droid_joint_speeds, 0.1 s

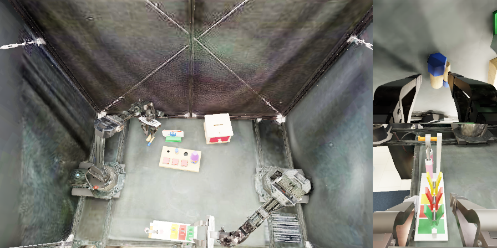R joints 45 14 22 -85 41 -68, -249 -18 152, 6 86 -51, 100 -7 0, 46. L joints 62 33 2 -13 83 9, 285 257 22, -51 4 -86, -49 -84 25, 39. Camera -231 -4 1239, 44 2 -90, 3 -100 -1

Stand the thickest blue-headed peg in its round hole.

[0.00, 0.00, 0.00, 0.00, 0.00, 0.00, 0.13, 0.00, 0.00, 0.00, 0.00, 0.00, 0.00, 0.24]
